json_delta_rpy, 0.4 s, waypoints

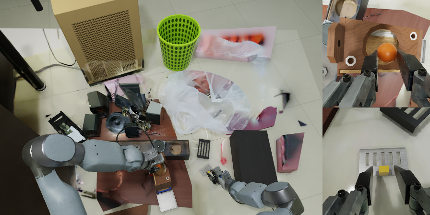R 434 -293 18, 51 37 -77, 59 -81 0, 31. L 384 27 329, 14 -34 -93, -93 -38 0, 24. Camera 74 -16 1528, 48 3 -88, 2 -100 -2

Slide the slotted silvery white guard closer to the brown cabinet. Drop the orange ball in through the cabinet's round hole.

{"right": {"position": {"x": -7.3, "y": -6.9, "z": -1.7}, "rotation": {"roll": 9.9, "pitch": -13.4, "yaw": -1.7}}, "left": {"position": {"x": 0.0, "y": -0.1, "z": 0.1}, "grip": 0.13}}
